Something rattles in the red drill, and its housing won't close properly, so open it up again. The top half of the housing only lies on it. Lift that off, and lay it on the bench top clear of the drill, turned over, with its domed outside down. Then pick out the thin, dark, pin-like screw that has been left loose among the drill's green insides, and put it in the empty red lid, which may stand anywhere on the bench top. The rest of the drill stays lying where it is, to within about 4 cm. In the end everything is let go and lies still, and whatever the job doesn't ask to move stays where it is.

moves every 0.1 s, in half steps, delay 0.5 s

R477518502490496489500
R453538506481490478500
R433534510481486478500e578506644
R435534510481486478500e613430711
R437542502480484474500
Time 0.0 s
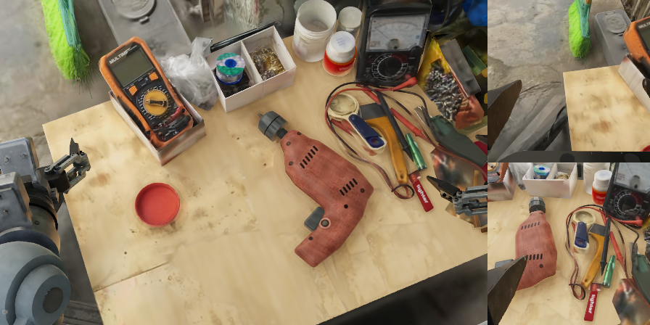C569 R571704335448560561578504562102e639645206 L423703339478559577597502525102e411665195

R444548502478484472500
R445548504478486474500e497436745
R451544512482486473500e459448723
R474528512490492481500e464464637
R478532515487492478500e450460644
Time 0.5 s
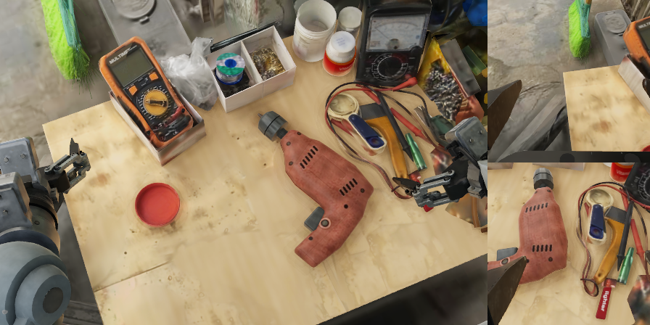C569 R559713337456577546574502567102e654641237 L423703339478559577597502525102e411665195

R477534519486492476500e434456650
R475536518484492473500e420446657
R488528522488492476500e431446631
R495526526490492475500e427442624
R500522531492494475500e428442610
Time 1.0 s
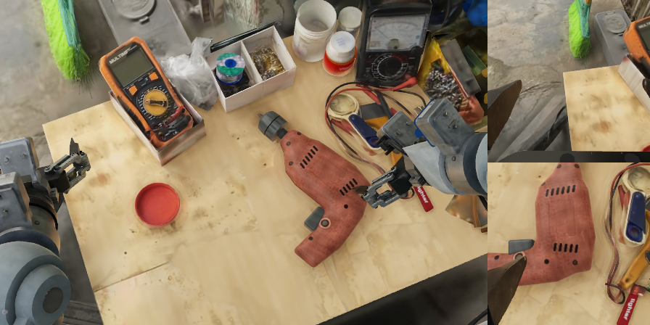C569 R546722336465589529567502574102e655630285 L423703339478559577597502525102e411665195

R501518529495494478500e436450589
R499512527498496485500e452466558
R495510511498498493500
R494508507497498495500
R493508502495498495500
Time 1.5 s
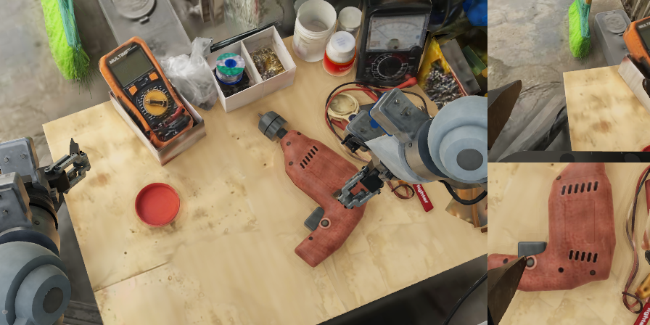C569 R539728335473595518564504577102e644626305 L423703339478559577597502525102e411665195

R492508506497498495500
R495506505499498496500
R499504504e481482516
Re489484512
hold
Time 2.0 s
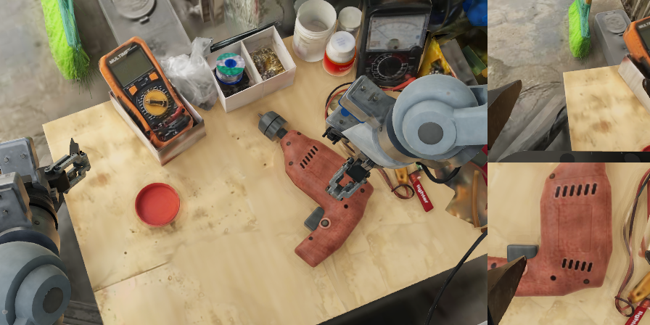C569 R538731338482597513562501579102e634619318 L423703339478559577597502525102e411665195

hold
hold
hold
R490524499
R484542500
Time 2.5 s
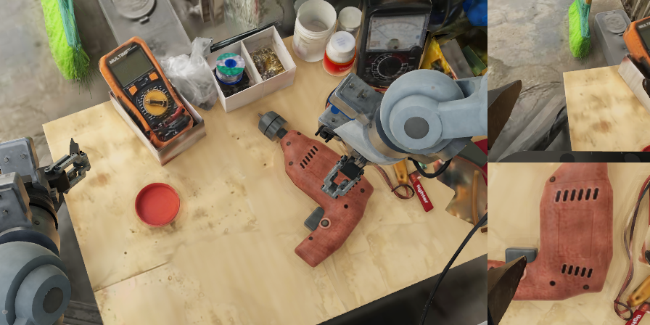C569 R537732339484598513561500580102e629617322 L423703339478559577597502525102e411665195

R488546497
R496526499e469486523
R498522501e469476523
R500522506
R503524505
R499520502
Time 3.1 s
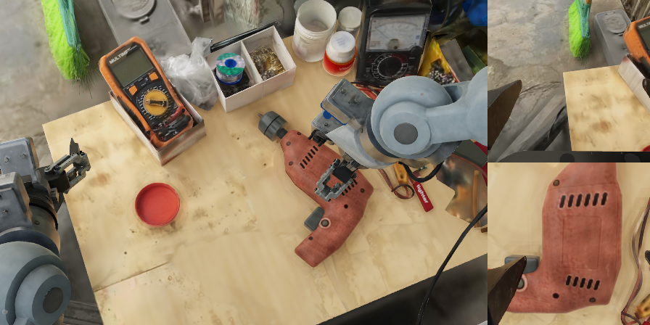C569 R534737339483598513561500580102e626618325 L423703339478559577597502525102e411665195

R500514500e475482516
R500512500e473476518
R503510505
R501514502
R499514502
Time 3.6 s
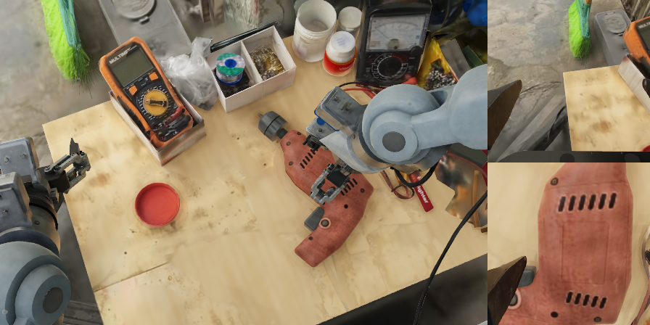C569 R533742340484598512561500579102e620617329 L423703339478559577597502525102e411665195

R501512498e476486512
R502508501498500499472e481484511
R501500502499498498472
R503500503501500498481
R502500501500500500485
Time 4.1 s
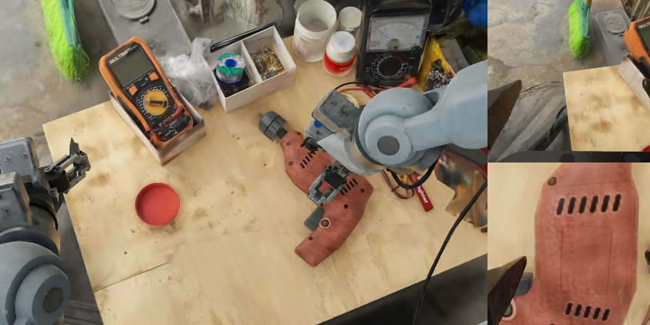C569 R533745340484598512561500579102e616614331 L423703339478559577597502525102e411665195

R500500500500500500485
R500500500500500500485
hold
hold
hold
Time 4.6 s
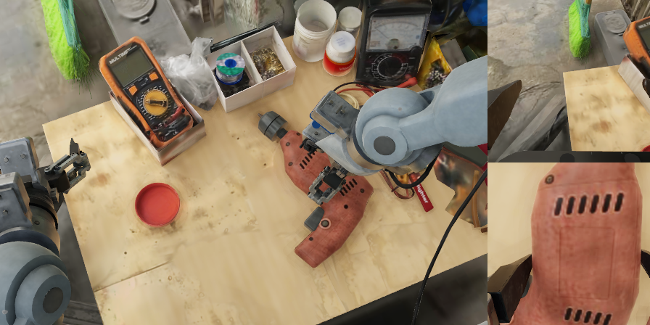C569 R533746340484598512560500580090e613612333 L423703339478559577597502525102e411665195

hold
R502470501 L517498490503502490500
R500440500 L534494482503504482500
R494446500 L525494484501504488500e477462486
R488456497495496517490 L527490484504504486500e471452484
R492454492488494530490e565468457 L539492477503504480500
R496452493487496534490e568470452 L549492471504506476500
R488454489487494534490 L546490473504506476500
R486458484487494536490 L542490474504506478500
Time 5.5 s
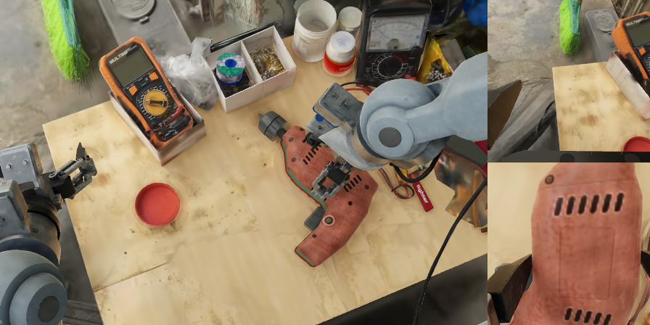C569 R533740340485598511561500579090e617609331 L427703337484560578597495524102e410663192

R481460485487494536490 L544490474504506478500e488458474
R480466480485496533490 L542492472504504478500e488456474
R478468480487496534490 L544492472502504478500
R477472476487494536490 L547492471502506476500
R478476474485494535490 L542490474504506476500
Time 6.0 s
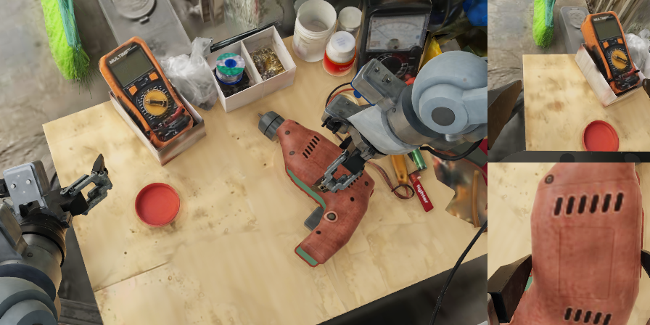C569 R529728337458591499552525582090e631605321 L438701331499559581595475519102e406653186

R477480476485494533490 L542494472504506478500
R477480476485494533490 L542492472504506478500
R476478473478496527490 L544492472502504476500
R474476473472496522490e480526520 L542494474502504478500
R472474474470494521490 L544492472504506478500
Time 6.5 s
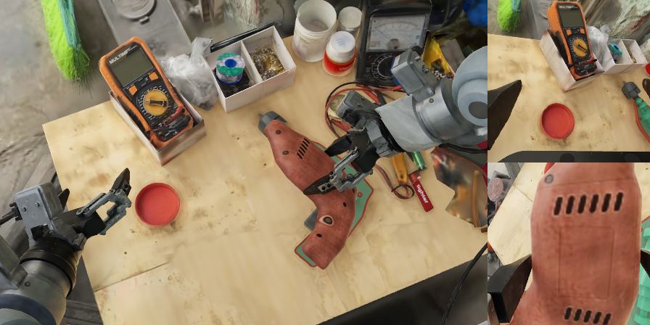C569 R522718330430570485534550579090e638607314 L449698325516555582588455514102e404643180

R473476476468494521490 L542492472504506476500
R475478477470494521490 L542494472504504476500
R475478477470496521490 L542494474502504478500
R474478475470496521490 L544494472502506478500
R474478473470494521490 L544492472504506478500
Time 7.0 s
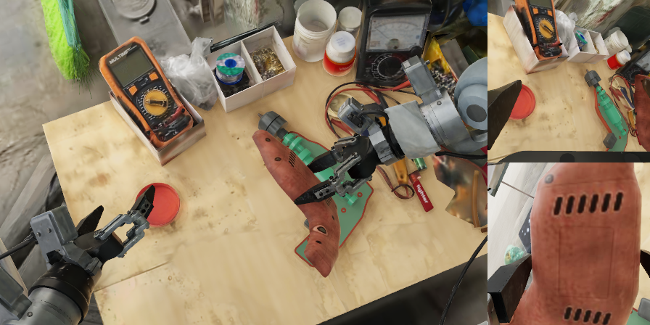C569 R515711323416545470514572568090e635613318 L461696318530547583577436508102e403635176

R472476472469494523490e465556514 L543498470502504476500
R474478475467494523490e469562508 L542498472502504476500
R485488486481498511490 L523502483500502485500
R487490488485498509490 L521502485501502488500
R483480487482496514490 L525496484502504486500
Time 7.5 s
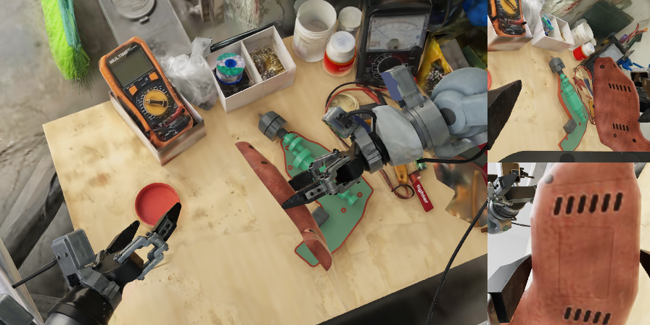C569 R508704315412516456494590544090e626621325 L472693311544536583562421501102e403631174

R480486480480496513490 L525500482500502485500
R490494491488498507490 L515500489500502492500
R494494492490498506490e498526491 L513502491500502494500
R491490494490498508490e501530490 L513500491500502492500
R492490492490500508490 L515500489500500492500
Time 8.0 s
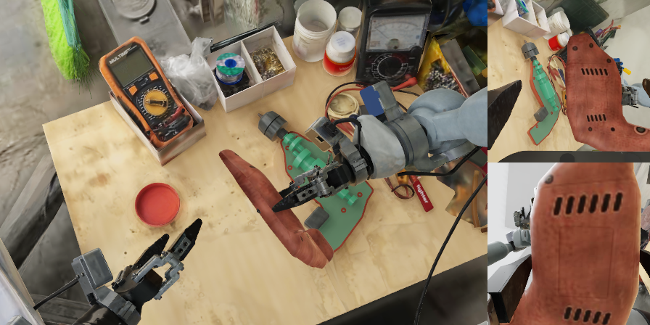C569 R503698310413493452479595523090e619631327 L481692306552526582548412497102e404633172

R491492494492500506490 L513502491500500494500
R493490494492498506490 L512500493502502494500
R494490492492498506490 L512498493502502494500
R493492494492498506490e499526489 L510502492500502494500
R495496495495498505490e505524487 L508502494
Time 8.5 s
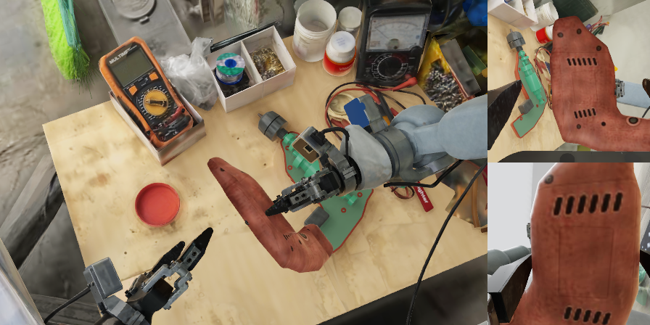C569 R500696307415481451472595512090e615639327 L485691303555521581541409496102e405634171

R496498499 L503504497
R499496502
hold
hold
hold
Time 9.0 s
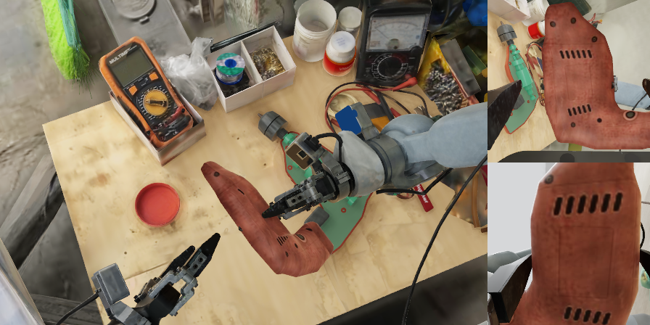C569 R498694306417473451467594505090e614643326 L488690302557518580537407495102e406636170

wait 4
L519506522501498498500
L537512541
L538508545504500499500
L518502527
L510504523
L514506526
L516504527
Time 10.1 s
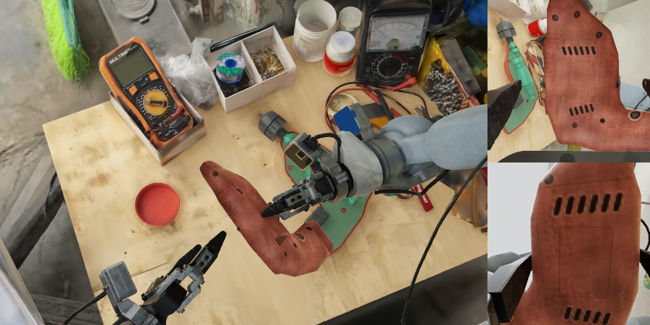C569 R498694306417472452466594505090e614644325 L491692304557518580535407496102e409642170

L511504521
L507502514
L505502512
L505502512
L507502514
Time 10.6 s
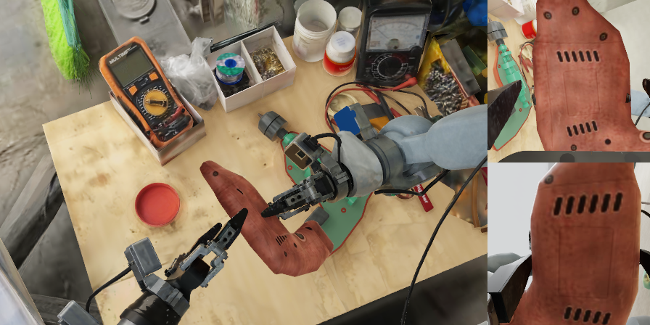C569 R498694306417472452466594505090e614644325 L497694311557516580535406494102e415656172

L507502514
L507502514
L502502509
L499500504499498502472
L499500502499498502472
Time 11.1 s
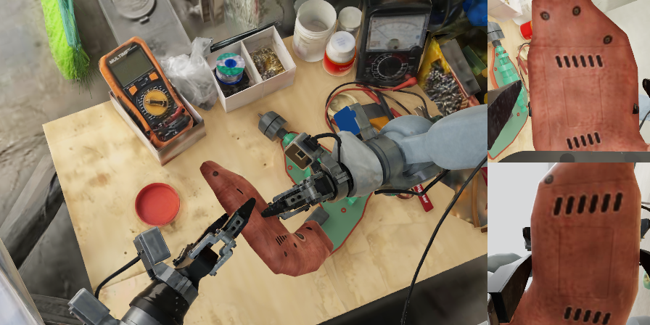C569 R498694306417472452466594505090e614644325 L499694315557516581535406494102e418661174

L500496500502500501481
L500500500500500500487
L499500502500500500487
L499498502500500500487
hold
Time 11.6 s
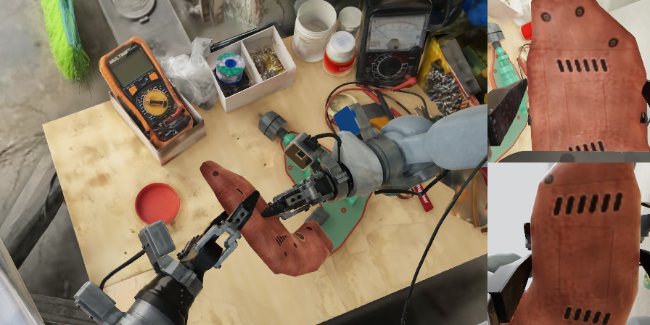C569 R498694306417472452466594505090e614644325 L500695316557517581535407494091e419664175

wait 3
R499500498500500500514
R499500498500500500512
R501500498500500500509
R499504502
R499504502
R499504502
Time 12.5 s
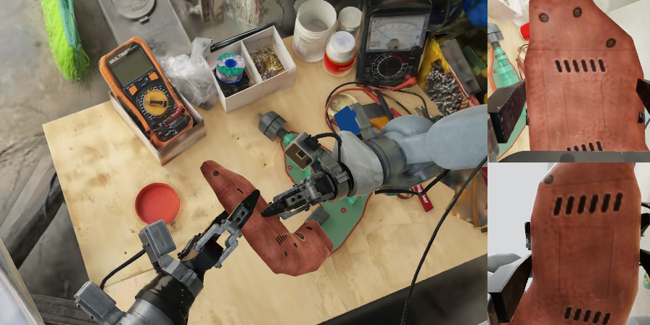C569 R498694306417473452466594505091e614644325 L500695317557516581535407494088e419664175

R501504502
R527514517501502498500
R550522531501502496500
R551530534504504493500
R537528526511508482500e552482474 L482516491493500513490
R528524520516510471500e574460468 L465532483484500523490
R527514522519512468500 L457532481481500526490
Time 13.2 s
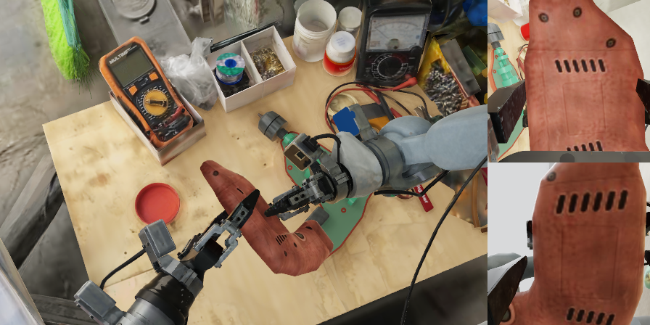C569 R499693306417471451465594504101e615644325 L500695317557517581535407494088e419664175

R523512514519510468500 L462530480481500526490
R523512514518512470500 L461530482481500526490
R524516512518512470500 L461528484481500526490
R523518514519510468500 L459528483481500526490
R523516514519510468500 L459528483481500526490
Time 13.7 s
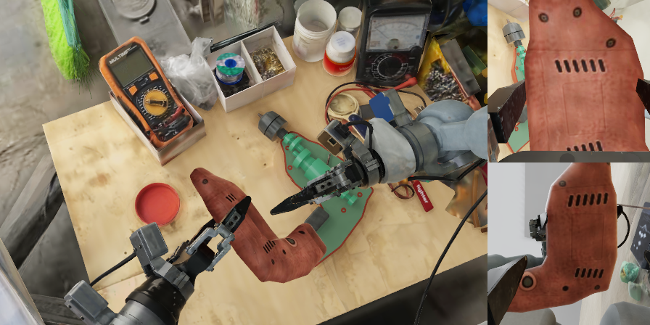C569 R509700312411489455481597514101e626638320 L495700314554529579545411502088e415660175

R523516514519510468500 L459530483481500526490
R521516514518510470500 L459530483481500526490
R518516517520512470492 L461532482481502526490
R521518516518512470492 L461532482481502524490
R521516514518504470488 L463532482481500524490
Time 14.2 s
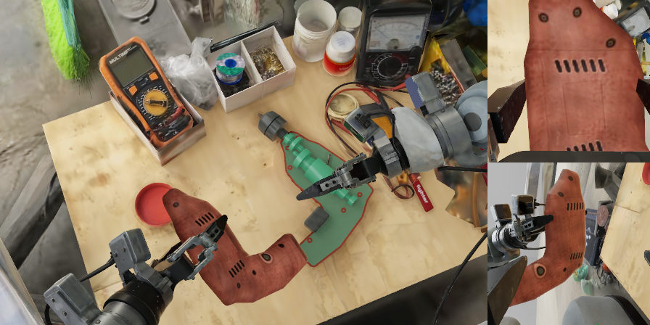C569 R515705317409523466513594531101e640624311 L485709309543556571565426519088e410653177

R521518516521500468492 L461532482481500526490
R520518520521494468489 L465532483479500524490
R521518516518490470492 L463532482479500524490
R519518522521488468489 L463538484481500526490
R522520520521488468493 L465540485481500526490e500522549
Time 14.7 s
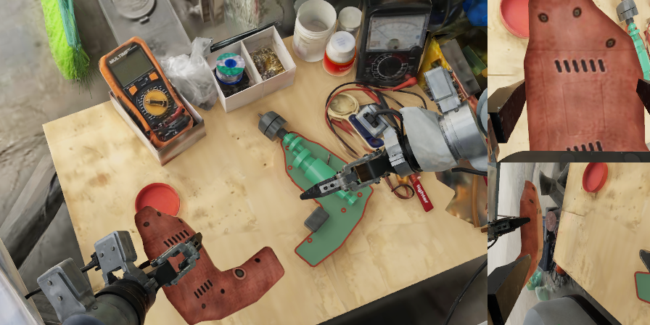C569 R521711321418554481542580543093e647617303 L473718304527577558580449530088e408654182

R520518520520488470489 L471546486479500526490e497520559
R522520520519488468492 L470548488479500526490
R520518520519488468489 L480554491482500520490
R518516519517490473493 L485556494485500517490
R513510514513494483500 L489542495491500512490e489496541
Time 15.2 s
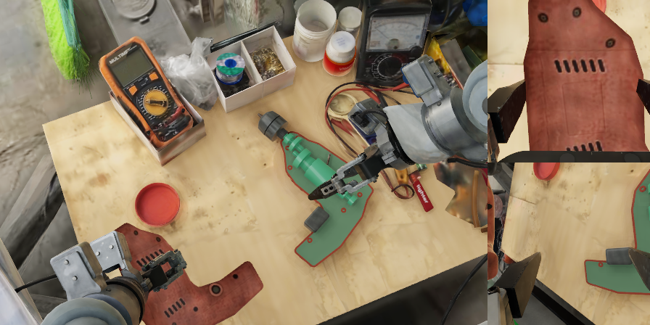C569 R527717326439579487559555559077e647615304 L463727299507590543589475538088e410662190

R516512510511494482492 L493534496497500505490e476478529
R516514510511494480493 L490530497
R513512512508494484495 L493530494
R512510509507496487500 L495524497
R512508511506498491500 L499518496e489486512
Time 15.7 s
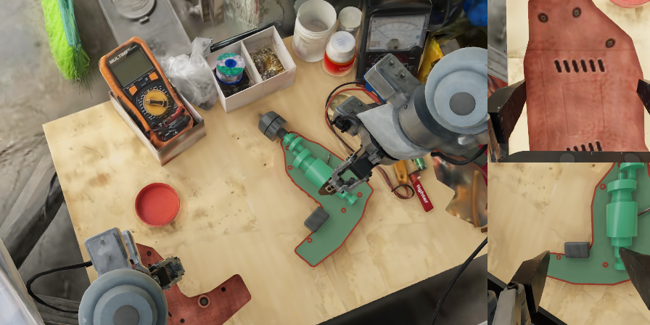C569 R532721330463593496564528572063e640615312 L458739296489595529592498540088e412669202

R511508507504498491494e474474522 L499514498e486484515
R512510509507498487494e465466530 L494512498
R515508514510496486495 L494514498
R514510510508496486500 L495516497
R512510509508496486500e460472527 L497516497
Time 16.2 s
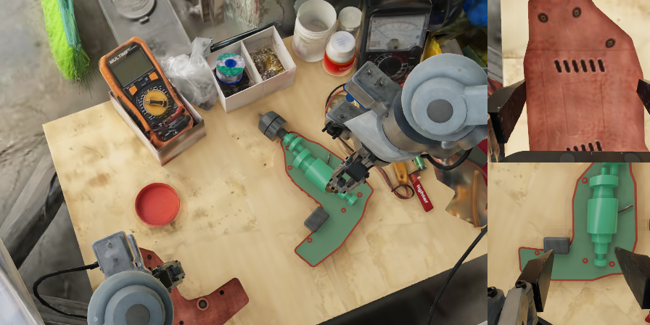C569 R534724332475597502563515577056e634612318 L458746296488595528592500540088e410666205

R510506509506496491500e463466523 L499514496e494492509
R510502511503498495500 L499508498e491490510
R507502506 L494502498
R505502505 L494502498
R505502505 L497502497
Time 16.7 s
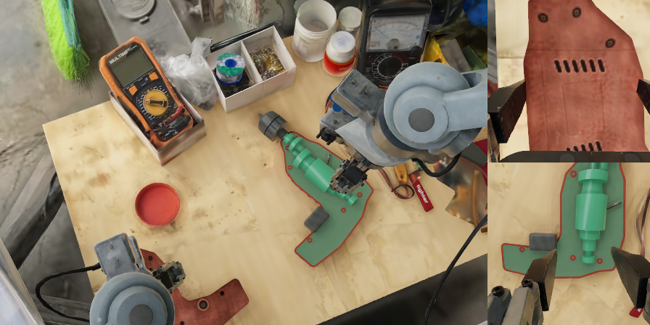C569 R536726333485599507561504579050e628607324 L457748296488595528592500540088e408665207

R505502505 L497502497
R504502507
R504502507
R505502505
R505502503
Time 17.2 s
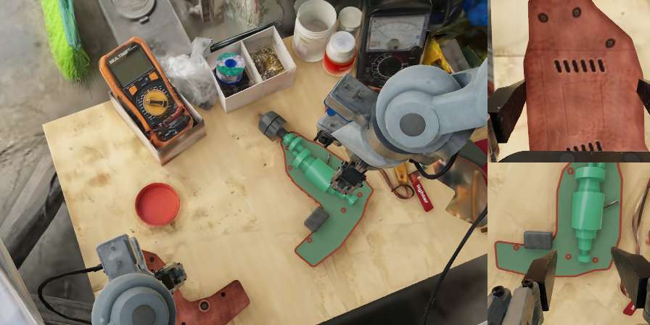C569 R537726334488599508560501580050e623603326 L457749296488595528592500540088e408664208

R505502503
R503502505
R503502505
R505502505
R505502505
R505502505
R505502505
R505502505
R503500503
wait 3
L500500500500500500514
L500500500500500500514
L500500500500500500511
hold
hold
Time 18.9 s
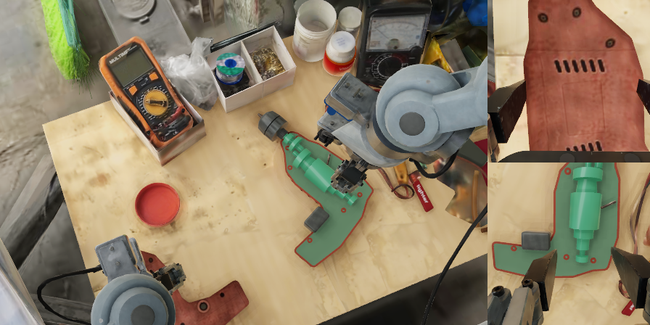C569 R537726334488599508560500580050e623603327 L457750296488595528592500540088e408664208

hold
hold
R498504506500512500492 L502472492
R498508514500524500492 L506444483
R496510515502524501495 L509436490
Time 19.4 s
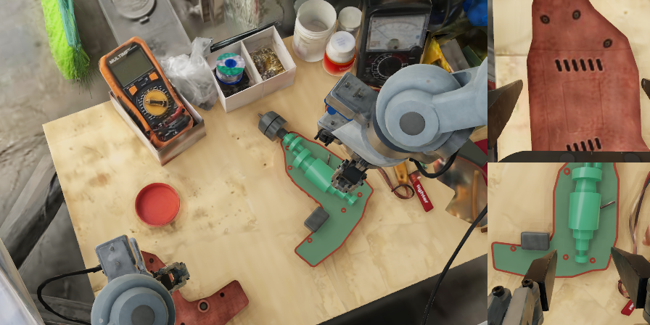C569 R537726334488599509560500580050e623603327 L457750296488595528592500540100e407663208

R495510519502528501492e476490514 L505438489502488499500
R493512519500532500492e473492516 L497438481501474498500
R497512526502534499487 L493438480502468499500e487480511
R496514524502536501491 L489442479502466501500e466446537
R494512521500536500487 L486448476502466501500
R494512523500534500491 L483452477502470501500
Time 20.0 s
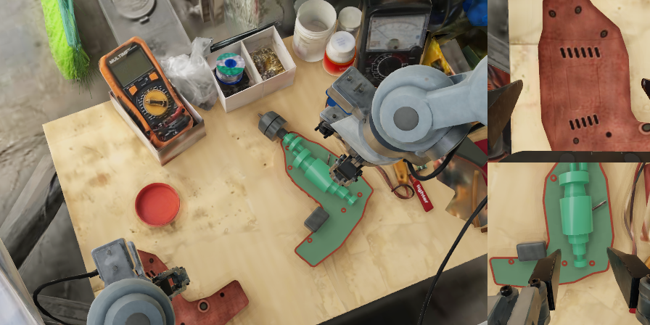C569 R537728336490599510572500569042e621604328 L458741292487596526591501542100e405660207

R494508517502520501495 L488470484499482502500e472432536
R494508515502522501493 L494486498e486462523
R494512517500532500494e497532503 L499496502
R494516521500536500495e499542502
R493518519499538502500
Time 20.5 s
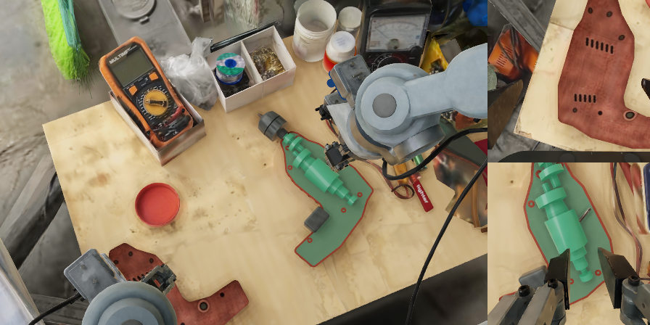C569 R537731341494599513591500542024e616605331 L455727285481596521573500569100e400650213

R495510513499522502500 Le492474514
R496510509502516501500 Le491470518
R497512510502522501500e503540497
R497514505500522500500e508548494
R497510503499514502500
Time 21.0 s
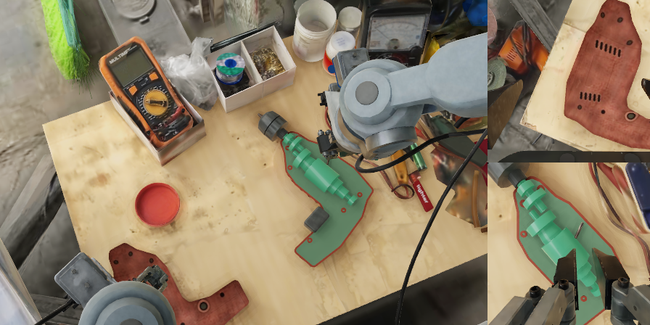C569 R536734346498599515599500515015e615611332 L453725284478596519569501572100e396642218

R497508503499512502500 Le495476513
R499510504500518500500 Le492470516
R499514504500520500500e502542494
R497514503500518500500e507548489
R498510501500510500500
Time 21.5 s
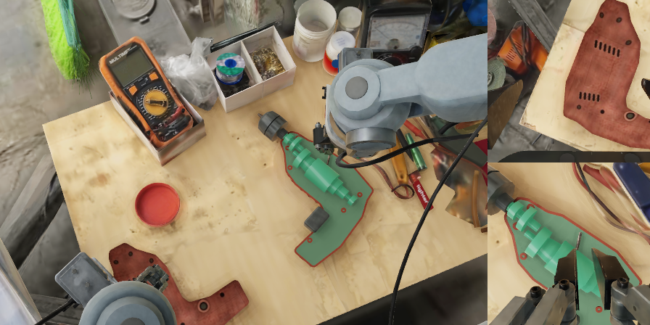C569 R536736348501599515600500497015e614618332 L454725284479596520569501572100e395638220

R496502501 Le497486505
R496500501 Le497486503
hold
hold
hold
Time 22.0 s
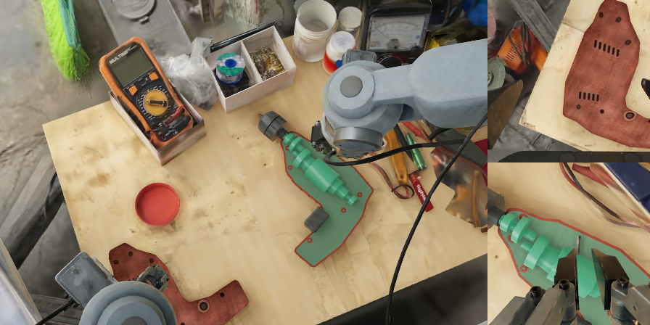C569 R536739348503599515599500483015e615624331 L454725284479596520569500572100e394635223

R497510505499508502500
R496518509499514502500
R497516510499512502500
R498514506e507534489
R499514504e510538486
R502516499
